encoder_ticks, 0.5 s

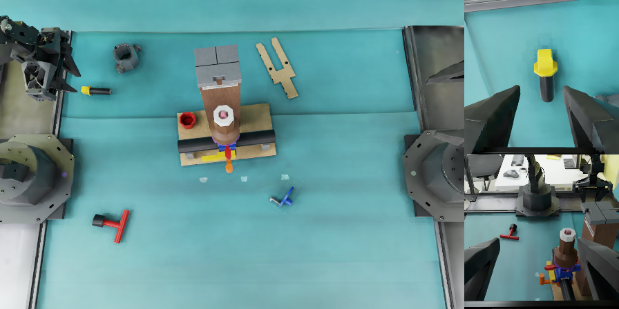R joints -6 -66 44 10 31 -9, 1 -236 406, 1 99 -13, 100 -1 0, 60. L joints 76 -16 51 -13 50 -92, 215 374 66, 1 -17 -99, 100 -9 3, 33. Camera -158 -3 784, 26 2 -96, 0 -100 -2
1978,1295,2544,2164,2395,1947,60,2910,1871,2632,1903,2618,1003,33

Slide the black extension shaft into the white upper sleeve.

1983,1309,2542,2159,2389,1956,60,2918,1913,2625,1897,2604,986,33
